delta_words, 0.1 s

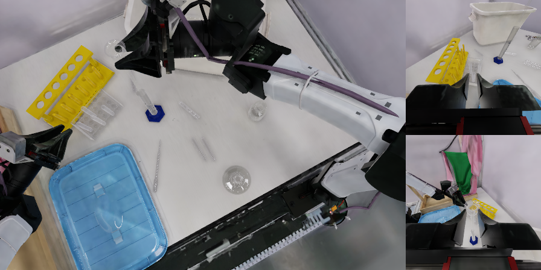R -143 406 231, -99 -9 -8, -9 2 100, 28. L -353 619 145, 44 10 89, 90 -2 -44, 23. Camera 741, -1 98 21, 100 1 0

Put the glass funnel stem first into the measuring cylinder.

R left 1 down 12 near 1 tipaway 0 close 10 L right 0
